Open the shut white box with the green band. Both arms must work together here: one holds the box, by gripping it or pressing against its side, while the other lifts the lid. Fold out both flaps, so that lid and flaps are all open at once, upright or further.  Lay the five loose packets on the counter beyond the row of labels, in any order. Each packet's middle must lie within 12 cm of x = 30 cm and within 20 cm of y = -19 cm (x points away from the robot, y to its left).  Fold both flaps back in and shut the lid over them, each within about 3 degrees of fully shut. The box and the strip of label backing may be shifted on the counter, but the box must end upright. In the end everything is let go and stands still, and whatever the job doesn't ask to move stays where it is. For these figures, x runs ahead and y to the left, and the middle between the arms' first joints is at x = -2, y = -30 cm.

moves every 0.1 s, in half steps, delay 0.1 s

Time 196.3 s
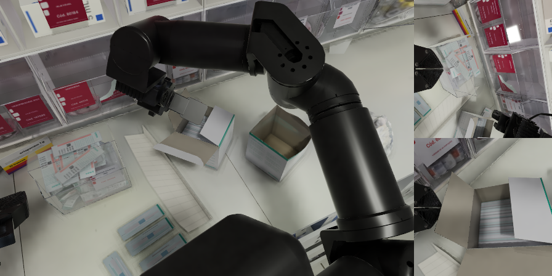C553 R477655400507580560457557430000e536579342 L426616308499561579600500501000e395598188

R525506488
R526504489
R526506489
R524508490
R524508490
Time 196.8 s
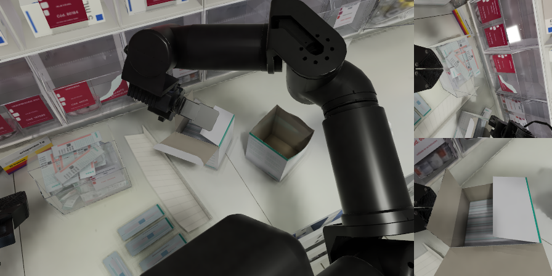C553 R483657397507580560457556430000e543579344 L426616308499561579600500501000e395598188

R524510490
R524510490
R525512488
R522514489
R522514489
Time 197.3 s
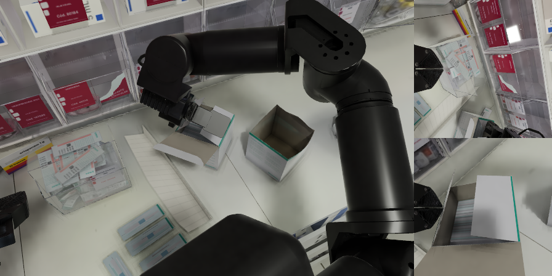C553 R489660395507580560457557430000e550578346 L426616308499561579600500501000e395598188

R525514488
R511486463497500494500
R495458438494500490500
R482436433497498489500
R487436436498498487500
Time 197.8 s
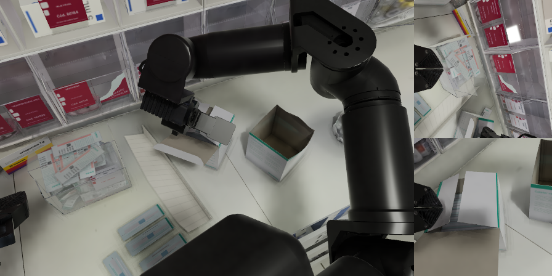C553 R491655383512582556460556427000e549574343 L426616308499561579600500501000e395598188

R485436435499498486500
R484436437499498486500
R486438438498500487500
R488438439498500487500
R493460467500500491500
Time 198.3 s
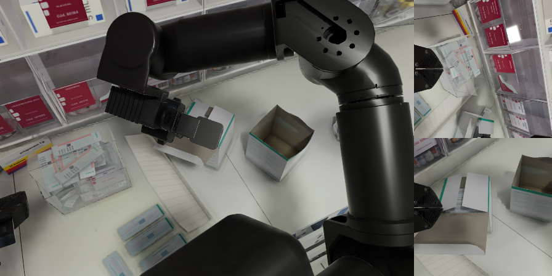C553 R488640364522583552467556424000e541562335 L426616308499561579600500501000e395598188

R496484495
R501498503
hold
hold
R498504492
R493510483
